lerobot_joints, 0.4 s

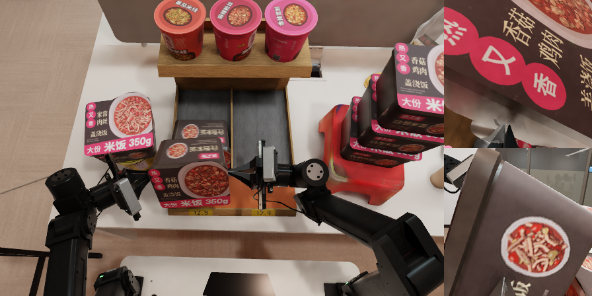R joints 31 98 42 69 -58 8, 274 32 222, 1 99 10, 100 -1 3, 0. L joints 21 55 36 -16 75 75, 265 219 224, 52 -84 -15, -72 -34 -61, 0. Camera 60 46 873, 39 1 -92, 3 -100 0
{"right_j1.pos": 30.8, "right_j2.pos": 98.4, "right_j3.pos": 42.3, "right_j4.pos": 69.2, "right_j5.pos": -58.1, "right_j6.pos": 7.5, "right_grip.pos": 0, "left_j1.pos": 21.0, "left_j2.pos": 55.3, "left_j3.pos": 36.1, "left_j4.pos": -15.9, "left_j5.pos": 74.6, "left_j6.pos": 74.5, "left_grip.pos": 0}

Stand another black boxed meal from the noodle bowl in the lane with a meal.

{"right_j1.pos": 31.9, "right_j2.pos": 99.0, "right_j3.pos": 40.2, "right_j4.pos": 71.1, "right_j5.pos": -56.7, "right_j6.pos": 1.2, "right_grip.pos": 0, "left_j1.pos": 18.9, "left_j2.pos": 56.9, "left_j3.pos": 34.2, "left_j4.pos": -13.2, "left_j5.pos": 78.8, "left_j6.pos": 80.3, "left_grip.pos": 0}
